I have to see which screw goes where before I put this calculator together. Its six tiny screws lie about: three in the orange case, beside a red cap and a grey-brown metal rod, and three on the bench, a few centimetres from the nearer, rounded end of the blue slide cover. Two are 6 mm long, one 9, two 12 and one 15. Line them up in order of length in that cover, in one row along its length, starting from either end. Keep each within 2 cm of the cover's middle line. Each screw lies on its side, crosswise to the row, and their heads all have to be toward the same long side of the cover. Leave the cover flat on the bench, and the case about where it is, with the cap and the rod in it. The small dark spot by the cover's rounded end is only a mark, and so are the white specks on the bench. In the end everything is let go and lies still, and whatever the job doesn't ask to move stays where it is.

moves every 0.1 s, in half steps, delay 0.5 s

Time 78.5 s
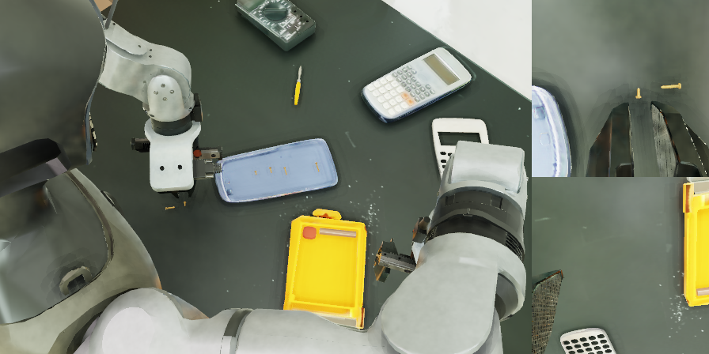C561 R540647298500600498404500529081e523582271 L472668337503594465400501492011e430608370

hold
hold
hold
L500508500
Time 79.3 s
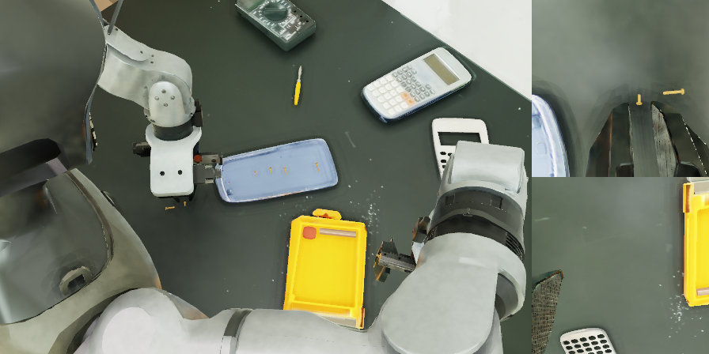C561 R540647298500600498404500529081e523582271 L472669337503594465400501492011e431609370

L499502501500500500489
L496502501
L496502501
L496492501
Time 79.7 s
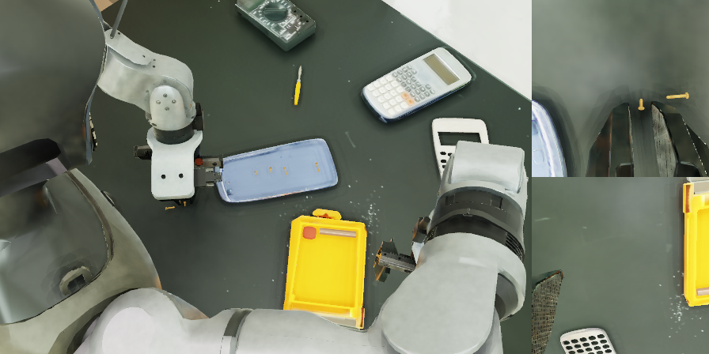C561 R540647298500600498404500529081e523582271 L472671337503594465400501493011e431610370

L496482501
L497470500
L504462496
L507472496
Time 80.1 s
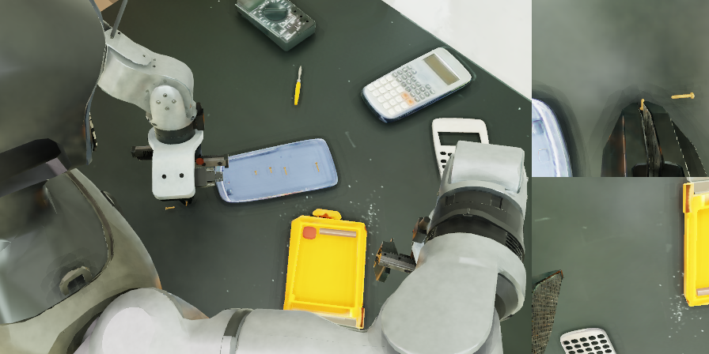C561 R540647298500600498404500529081e523582271 L472671337505594465400502493001e431610370

L506484497
L506490497
L507490499
L507492499
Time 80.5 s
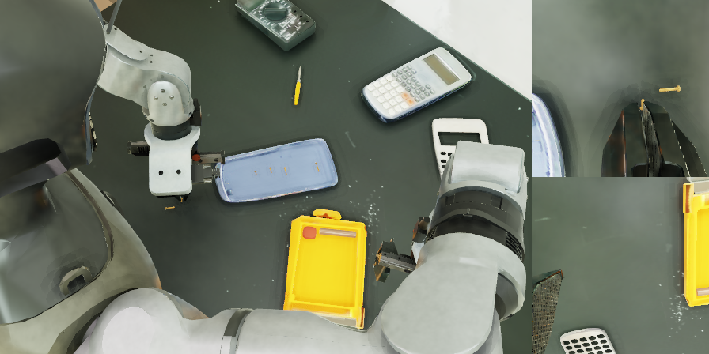C561 R540647298500600498404500529081e523582271 L471669337503594466400500493001e430609370

L507492499
L504494499
L501496499
hold
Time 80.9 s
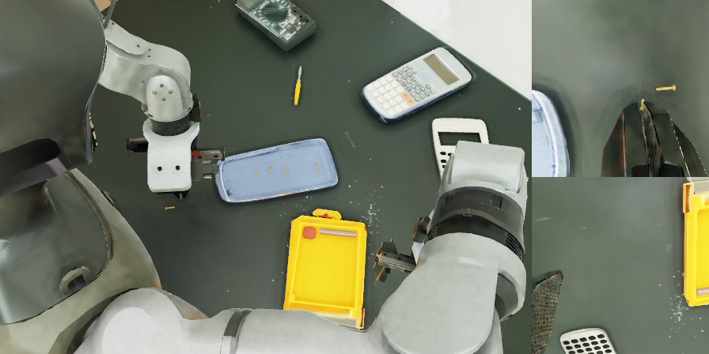C561 R540647298500600498404500529081e523582271 L471667337503594465400500493001e430608370

hold
hold
L524486514500494500500
L547472527500490500500
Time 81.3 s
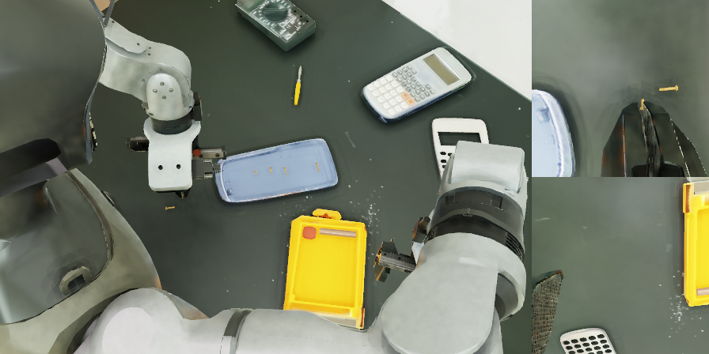C561 R540647298500600498404500529081e523582271 L472666337503594465400501493001e430607370

L540478523500490500500
L544494524499488501500
L550504530499488501500
L557504534500486500500
L547502533503488500500
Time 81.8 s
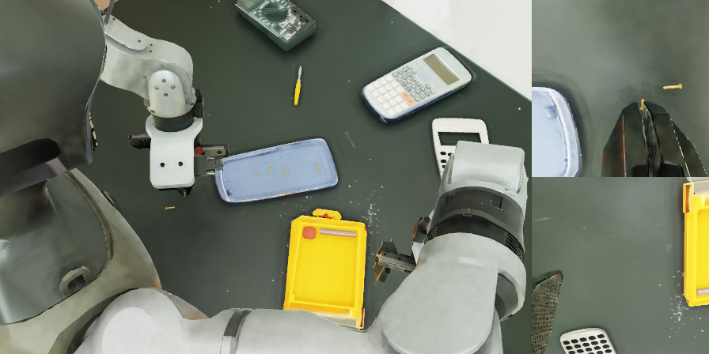C561 R540647298500600498404500529081e523582271 L474664338504594465400501492001e431607370

L530500521501492499500
L522510515500494500500
L518516513
L515520510
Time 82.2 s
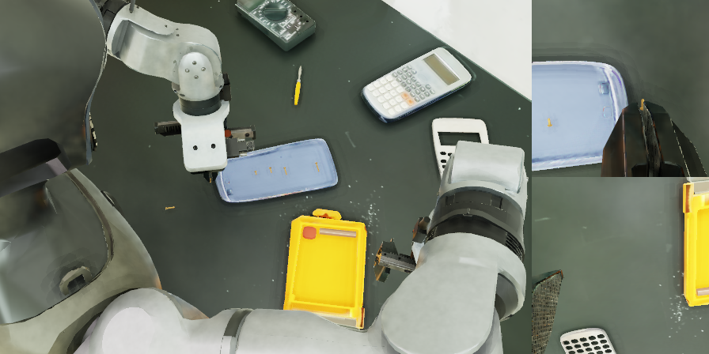C561 R540647298500600498404500529081e523582271 L481663341505593465401501487001e436607370

L510520510503496500500
L510520510
L510518510
L510518510
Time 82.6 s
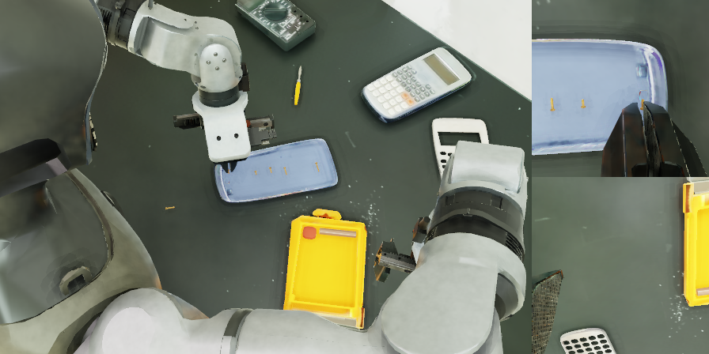C561 R540647298500600498404500529081e523582271 L488664345507594465402501482001e440609369

L508518509500496500500
L505514506
L504508504
L503504503
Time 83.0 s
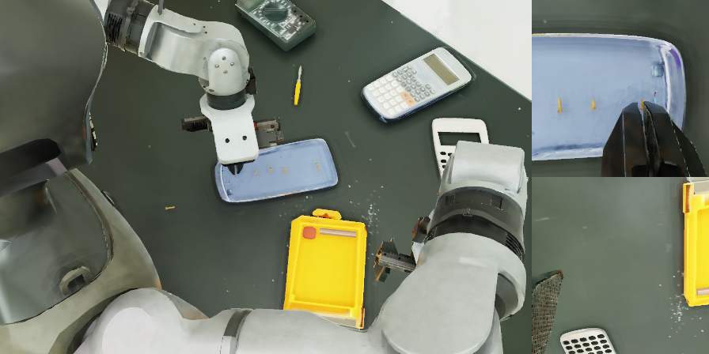C561 R540647298500600498404500529081e523582271 L489667346507594465402500480001e442610369

L501504501
L501504501
L501504501
L500502503
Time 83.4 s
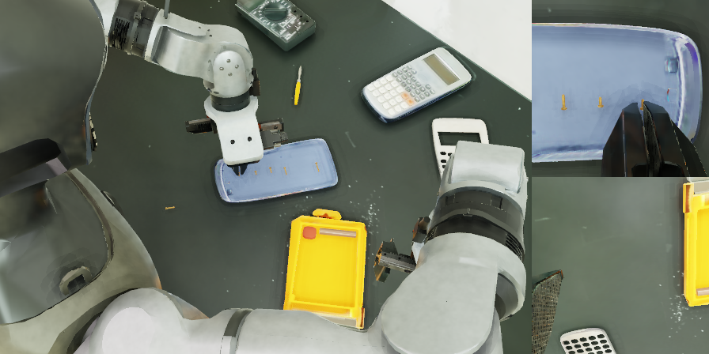C561 R540647298500600498404500529081e523582271 L490669347508593465402500479001e443612368

hold
hold
hold
L500502500
hold
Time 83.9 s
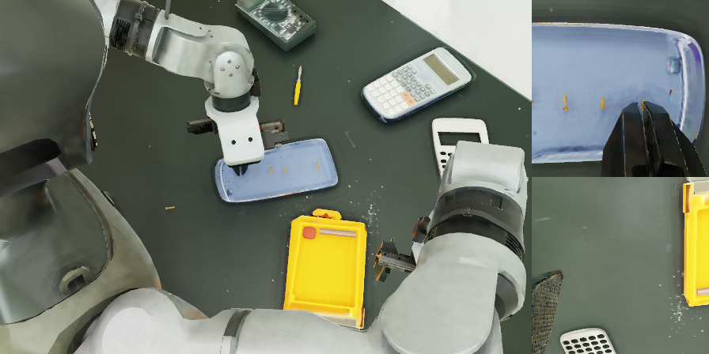C561 R540647298500600498404500529081e523582271 L491669347508593465402500479001e443612368

L500502500501500501514
L500502500500500500511
L501494501500500500506
L501486501
L496472498503512500500
L492460494506524500500
L486464488507536499500
L481474488510544499500
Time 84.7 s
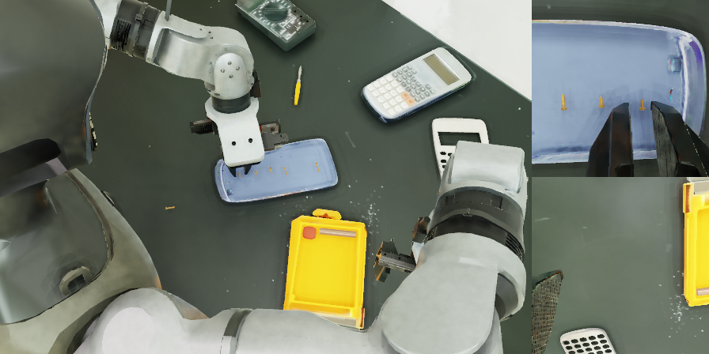C561 R540647298500600498404500529081e523582271 L490670347508594466402500479011e443612368

L476484489510548499500
L478486491510548499500
L478490491510548499500
L478492491511548498500
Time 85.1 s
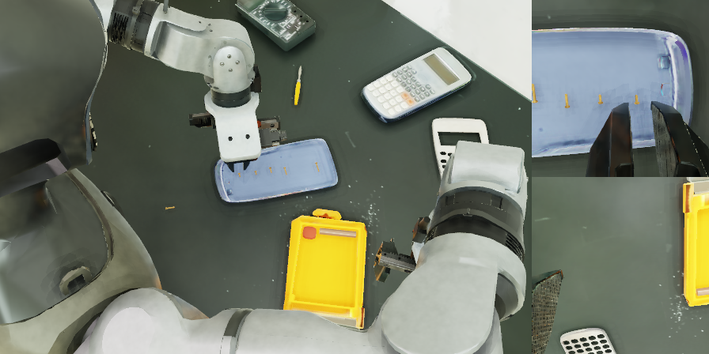C561 R540647298500600498404500529081e523582271 L490665347505594467401500487011e443610369

L478494491511548498500
L478494491511548498500
L478496491510548496500
L478498488509548495500
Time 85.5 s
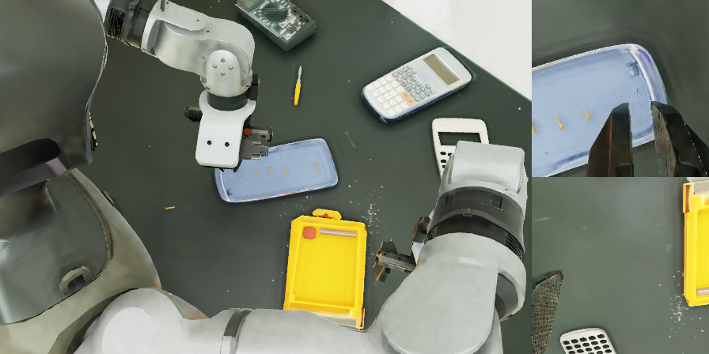C561 R540647298500600498404500529081e523582271 L486663345497596472401501514011e444607369

L476498489509548495500
L478498491510548493500e503480500
L478500491510548493500e503480500
L476504489509548495500
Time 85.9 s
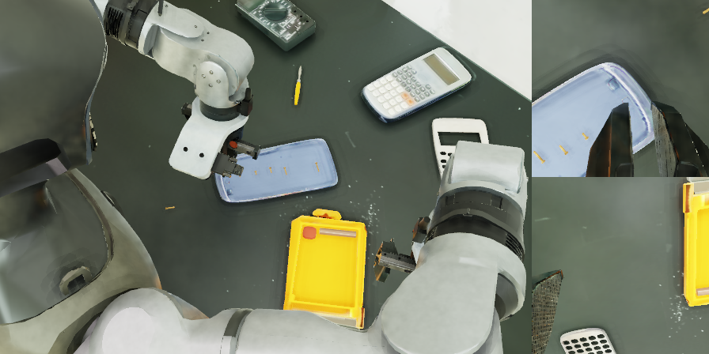C561 R540647298500600498404500529081e523582271 L482662343492597479409501541011e444606369

L475508488506546495500
L476506489506548492500
L476506489506548492500
L475508488504548493500
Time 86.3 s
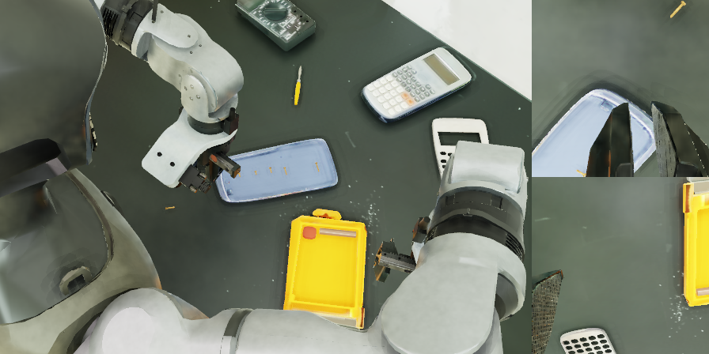C561 R540647298500600498404500529081e523582271 L478662341491599487425501566011e445605369

L476510489504546493500
L478512491503540494500
L481512491502532496500
L485514492500522497500
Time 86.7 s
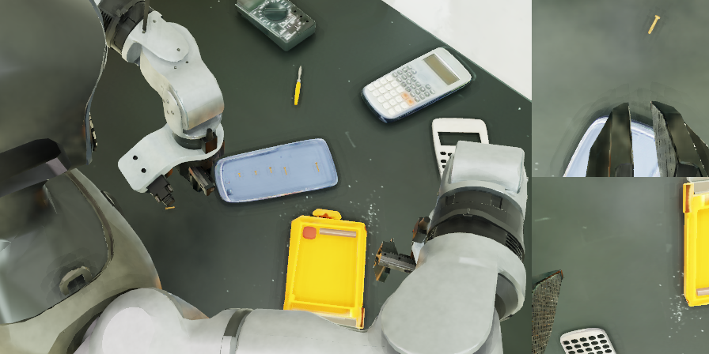C561 R540647298500600498404500529081e523582271 L474663339493600494446501584011e445603369

L486516494501518499500
L485516495500516500500
L486516494500516500500
L488512492500512500500
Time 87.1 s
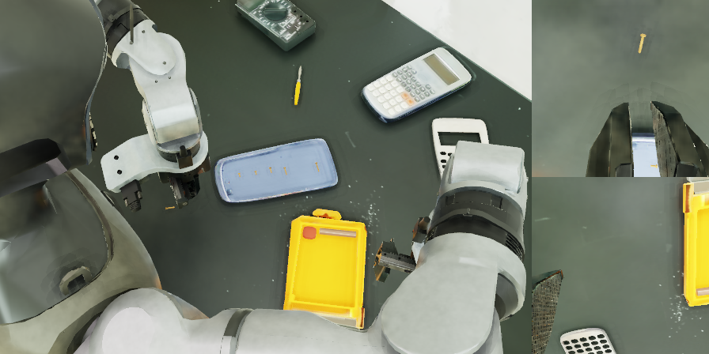C561 R540647298500600498404500529081e523582271 L471664338497600498469501595011e444604369

L490508495499508501500
L492504494
L492504497
L493504498
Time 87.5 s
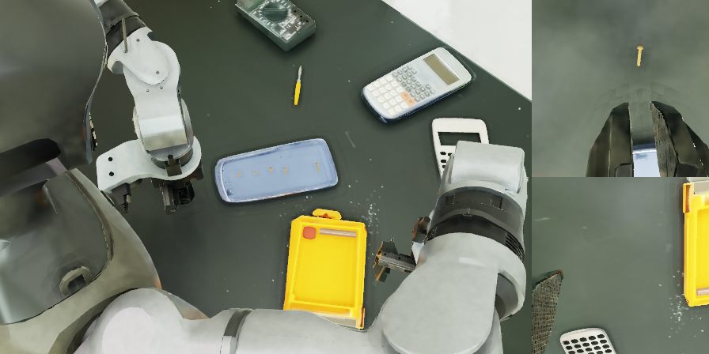C561 R540647298500600498404500529081e523582271 L469666337499600499480501598011e444605369

L493504498
L496502498
L496502498
hold
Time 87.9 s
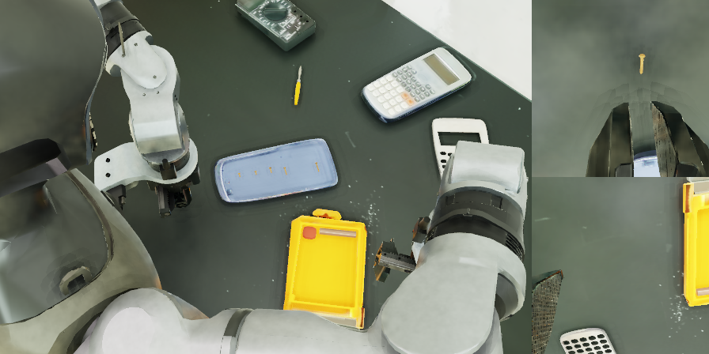C561 R540647298500600498404500529081e523582271 L469667337500600499484501599011e444606369

L492502497
L487504498
L485504498
L486504500
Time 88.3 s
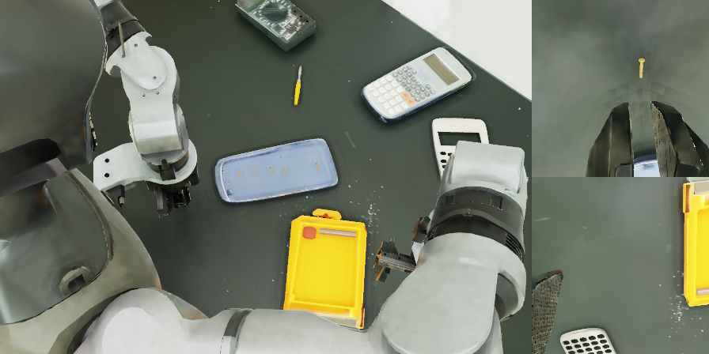C561 R540647298500600498404500529081e523582271 L468668337499600498484502599011e443606369

L490508498
L496512498
L499510499
L500506500
hold
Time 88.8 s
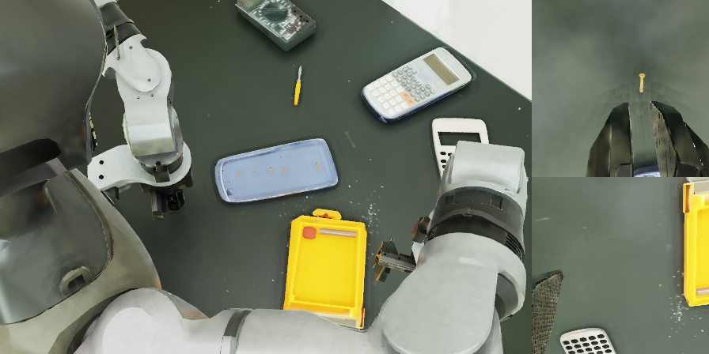C561 R540647298500600498404500529081e523582271 L466669336499600498484502599011e442606369

hold
hold
hold
L499506499
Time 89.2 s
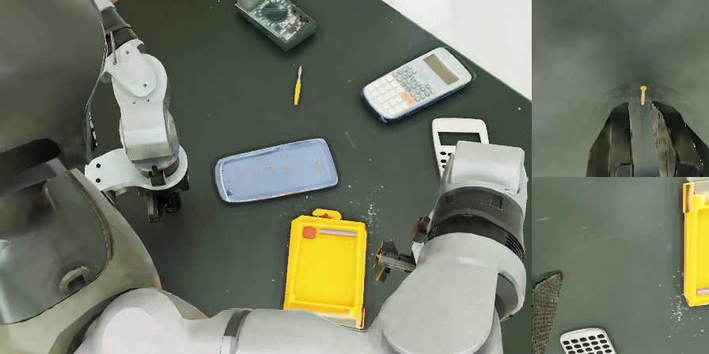C561 R540647298500600498404500529081e523582271 L465670336499600498485502599011e442607369

L499514499
L500510500
L501504501
L501504501501500499489
L501504501501498499489
L502504496
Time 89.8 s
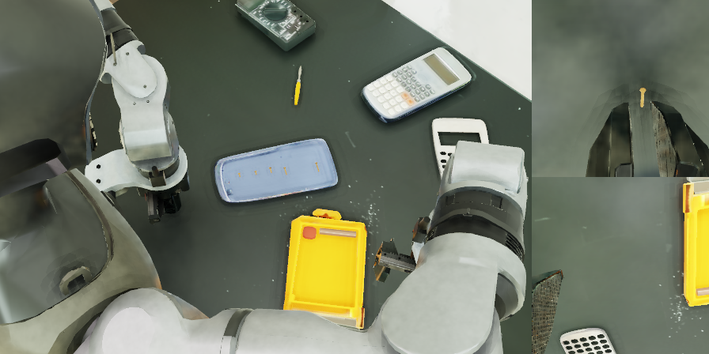C561 R540647298500600498404500529081e523582271 L465671336499600498485502599011e442608369

L502504496
L502492496
L500482497
L499470496
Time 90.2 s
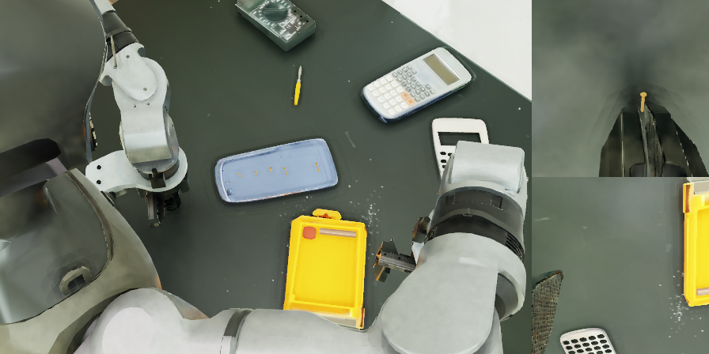C561 R540647298500600498404500529081e523582271 L465671337499600499485501599002e442608369

L499464499
L500474497
L497486497
L500494497
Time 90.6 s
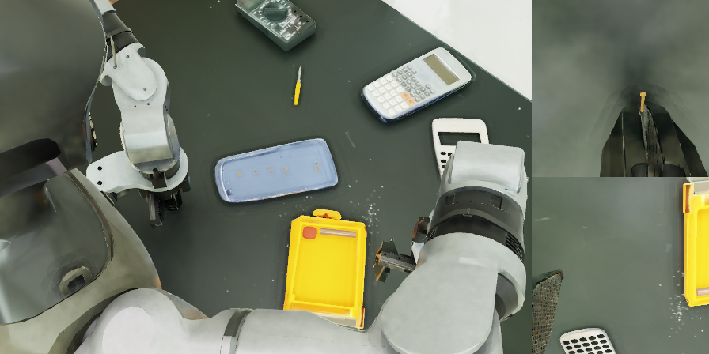C561 R540647298500600498404500529081e523582271 L465671336499600499484501599002e442608369

L501494499
L501496501
L503496500
L500496500
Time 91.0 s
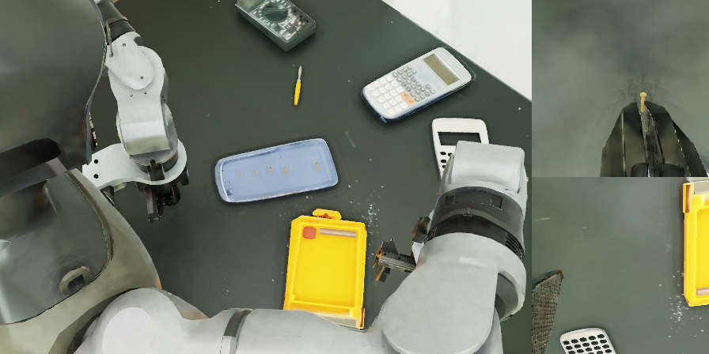C561 R540647298500600498404500529081e523582271 L465667336499600498483501599002e441605370

hold
hold
hold
L514492506500512500499
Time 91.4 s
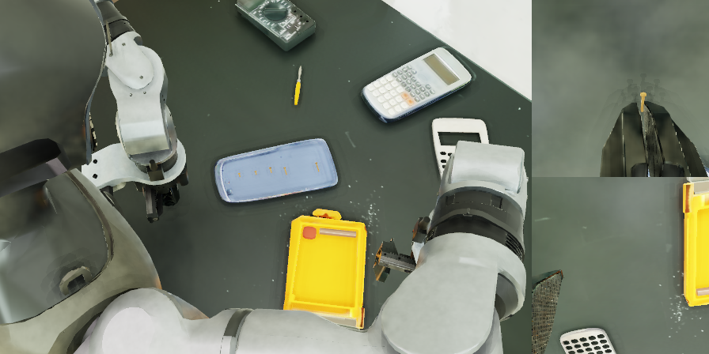C561 R540647298500600498404500529081e523582271 L465667336499600498483502599002e441605370

L525486509500526500499
L539486513499538501499
L542490513499542501499
L546492517500544503499
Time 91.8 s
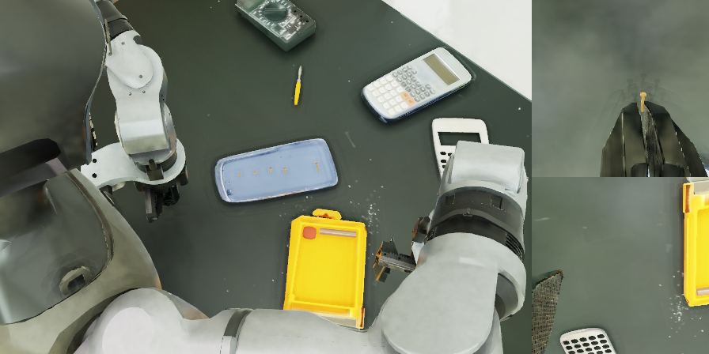C561 R540647298500600498404500529081e523582271 L465666336499600498484502599002e442605370

L549494523503546500499
L550496524503546500499
L551496526501546499499
L554494526501546499499
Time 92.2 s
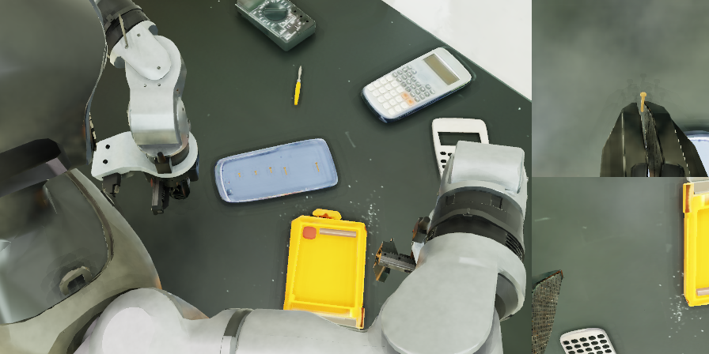C561 R540647298500600498404500529081e523582271 L470664337499600498501502600002e446602369

L554494529503544497499
L553496530504544499499
L557496534507542496499
L561496539510544493499
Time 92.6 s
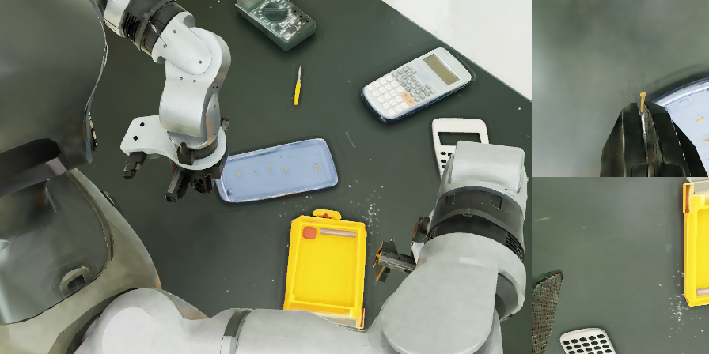C561 R540647298500600498404500529081e523582271 L478663340498600498530503595002e454602366

L558500530507548496499
L550508524503550500499
L546514526501546501499
L544518530501544501499
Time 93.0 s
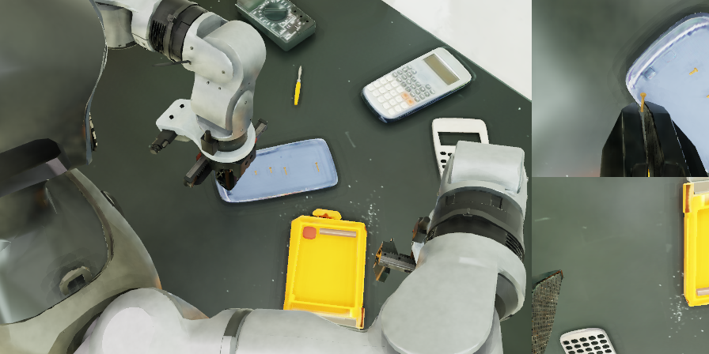C561 R540647298500600498404500529081e523582271 L486663342496600495556506583002e460604362

L548514531503546500499
L550512536503544497499
L547510536504538496499
L540506534507530496499
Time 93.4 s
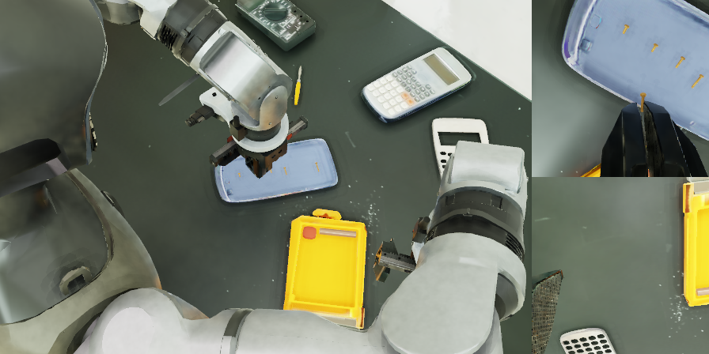C561 R540647298500600498404500529081e523582271 L496662346498600499578502562002e466592357

L527500529507518496499
L520504528507512496499
L515508525506510497499
L516510523507510499499
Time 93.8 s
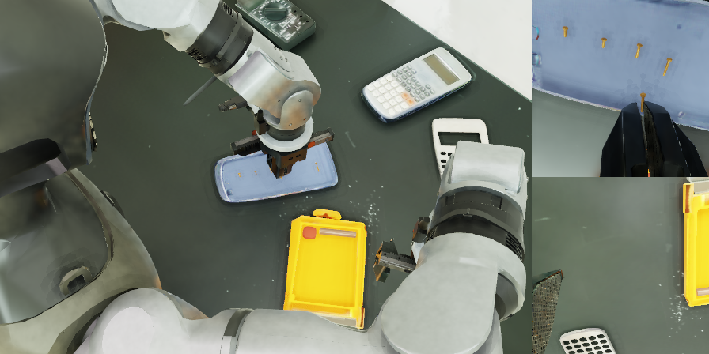C561 R540647298500600498404500529081e523582271 L503665348496600497592505539002e471589349

L516508523507510499499
L516508523509510497499
L516506526509510497499
L512504524509506497499
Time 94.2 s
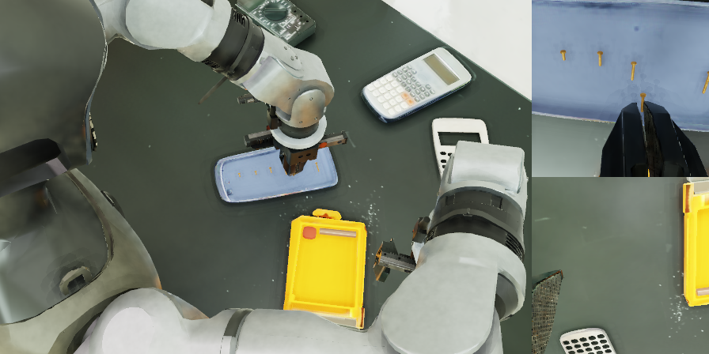C561 R540647298500600498404500529081e523582271 L507667350497600497596504528002e474591347

L511498523509504497499
L508496520509502497499
L508496520507502499499
L506496521507500499499
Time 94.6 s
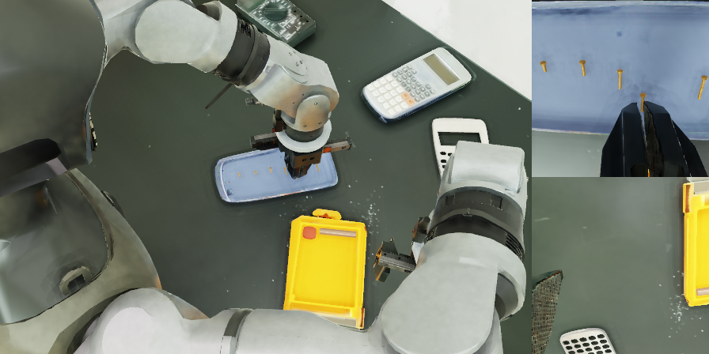C561 R540647298500600498404500529081e523582271 L509670350496600497597504522002e475594345

L505496520509500497499
L502498514507500499499
L501498510
L504496507
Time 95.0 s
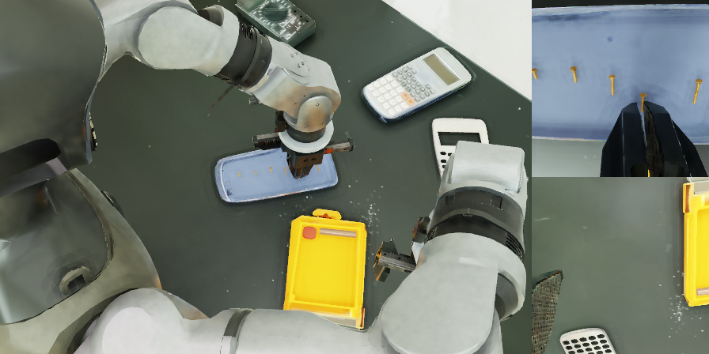C561 R540647298500600498404500529081e523582271 L509670350497600497598504520002e475595345

L503498506
hold
hold
hold
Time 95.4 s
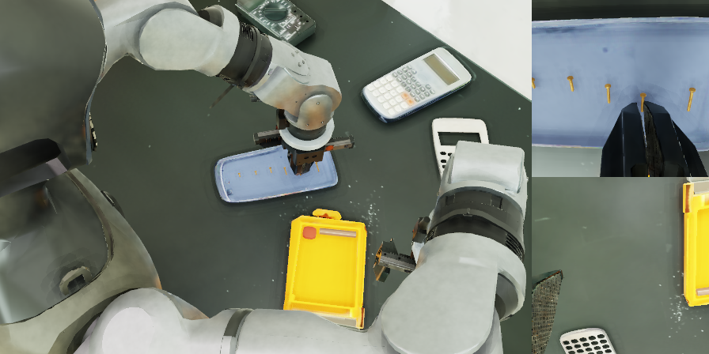C561 R540647298500600498404500529081e523582271 L510670352497600499598503520002e475596345

hold
hold
L500500500499500499514
L501502499499500499509
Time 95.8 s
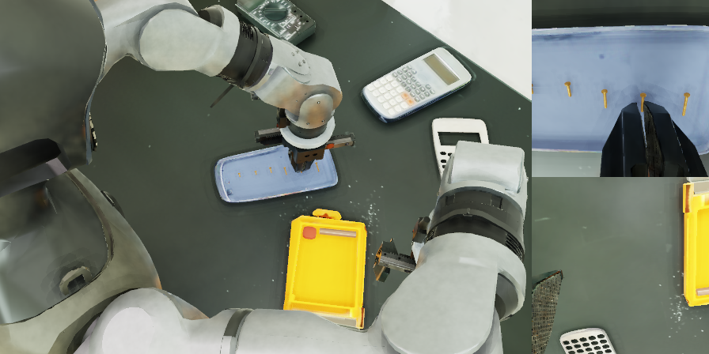C561 R540647298500600498404500529081e523582271 L510670353497600501598503520002e475596345

L500494500500500500505
L499488499
L483464508499490501500
L468446516497480500500
L448450524496468501500
L437466523494462503500
L450484514496470504500
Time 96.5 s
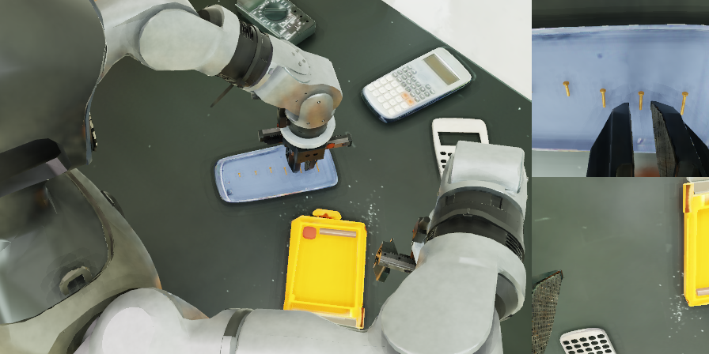C561 R540647298500600498404500529081e523582271 L510669353498600501598502520010e475594345

L448486518497468503540
L441482525497462503540
L451486521497470503540
L450492520497470503539e462488530
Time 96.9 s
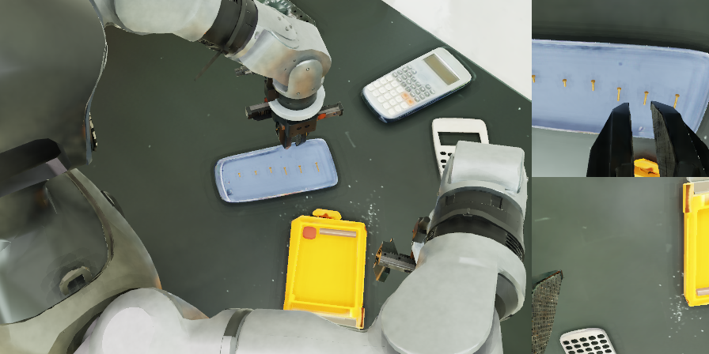C561 R540647298500600498404500529081e523582271 L505660358499600501595501532010e471585348

L444488525499464501526e451488535
L432482533499456501511
L432484530500458503500
L432484530497456503500
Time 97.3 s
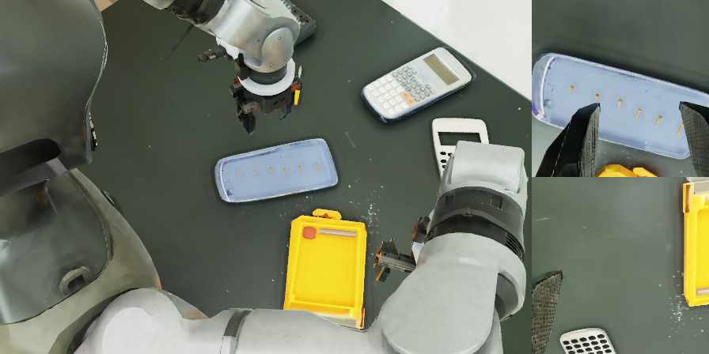C561 R540647298500600498404500529081e523582271 L496656363498600501586501551049e465579351

L430488530497458503500e437498529
L451494518497472503500e451508527
L461494514500478503500
L467494512500482503500
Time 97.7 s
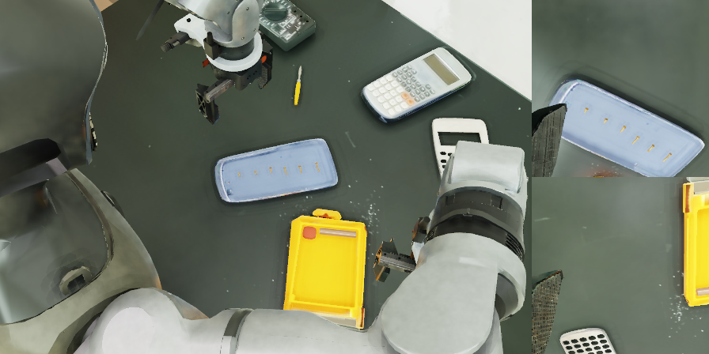C561 R540647298500600498404500529081e523582271 L486652369499600500571501570081e456576357

L464492514499478501500
L473496509497482503500
L477496505497486503500e474510510
L481494504497490500500e474512510
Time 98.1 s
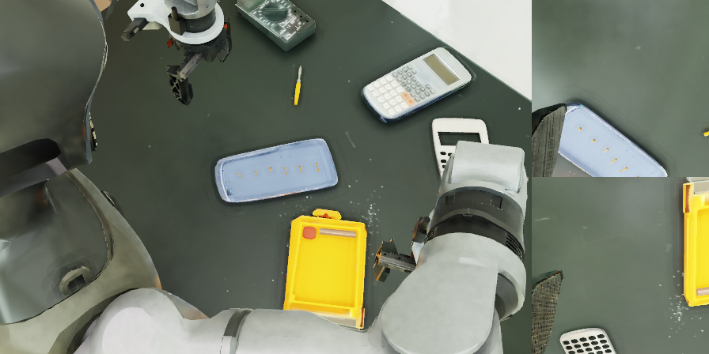C561 R540647298500600498404500529081e523582271 L476650374499600499551501586081e446574361

L487492504500492500500
L490496498499496501500
L492494500499496501500
L492494500497494500500
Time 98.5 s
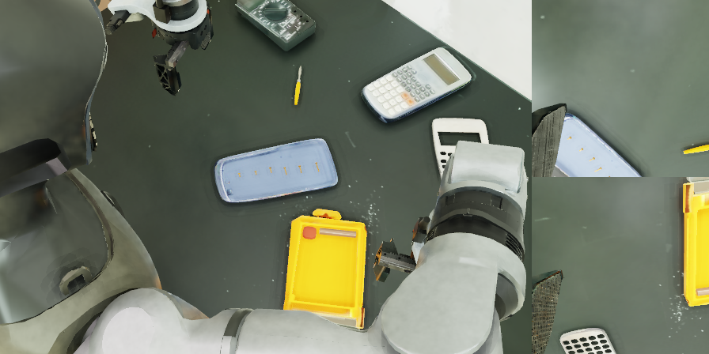C561 R540647298500600498404500529081e523582271 L470648377498600500540501592081e442574362

L490496501
L496498498
hold
L502500496
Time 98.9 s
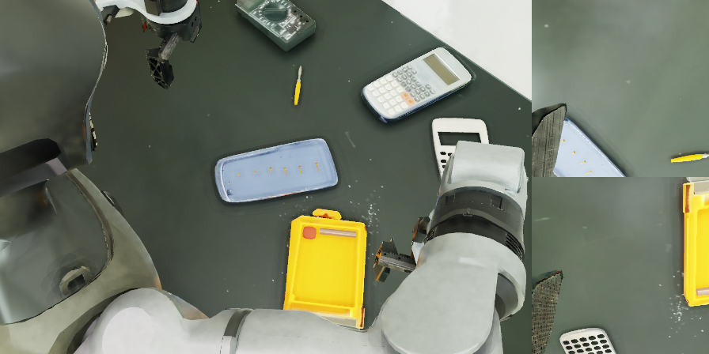C561 R540647298500600498404500529081e523582271 L468647379498600500534501594081e438575363

L502500496
L502502496
L502502496
L502502496
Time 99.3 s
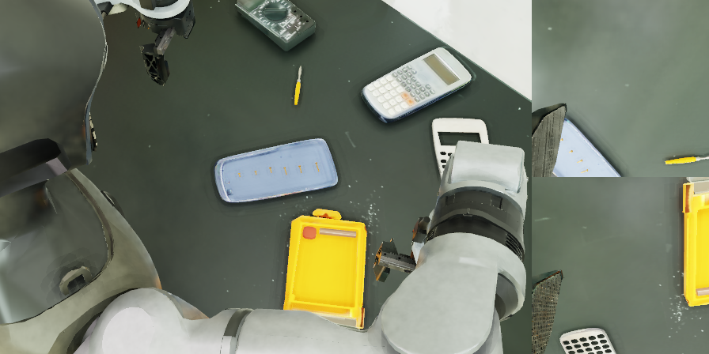C561 R540647298500600498404500529081e523582271 L466646380498600499531502595081e437575363

hold
hold
hold
hold
hold
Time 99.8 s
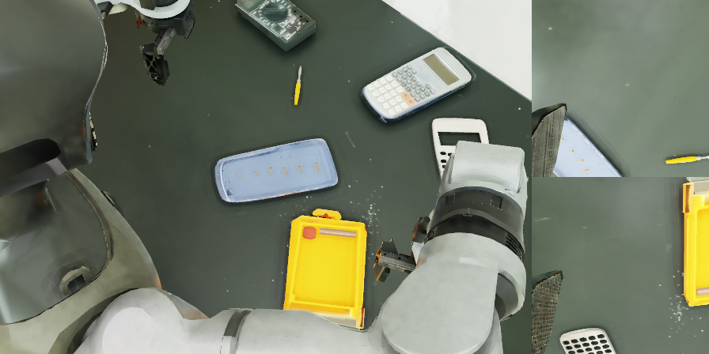C561 R540647298500600498404500529081e523582271 L466646380498600499531502595081e437575363

hold
hold
hold
hold
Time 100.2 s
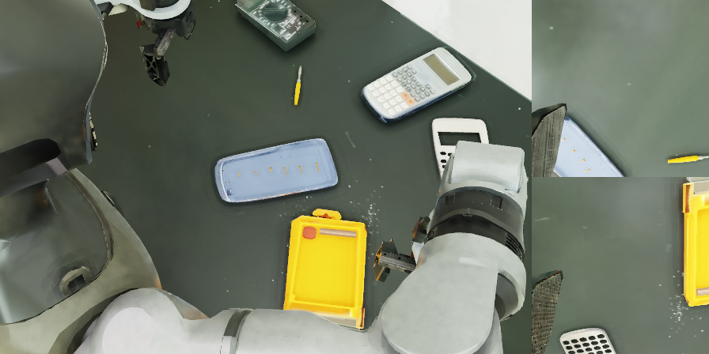C561 R540647298500600498404500529081e523582271 L466646379498600499532502595081e437575363

hold
hold
hold
hold
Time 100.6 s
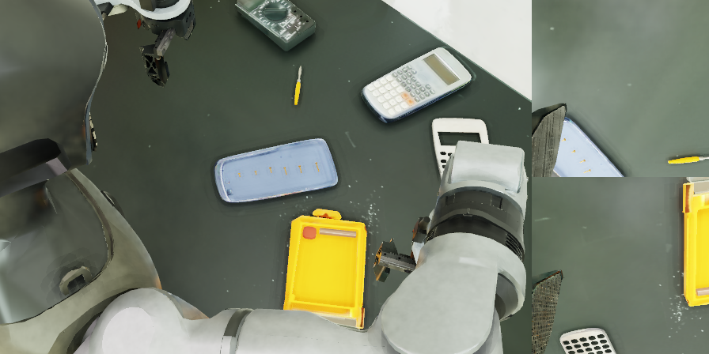C561 R540647298500600498404500529081e523582271 L466646379498600498532502595081e437575363

hold
hold
hold
hold
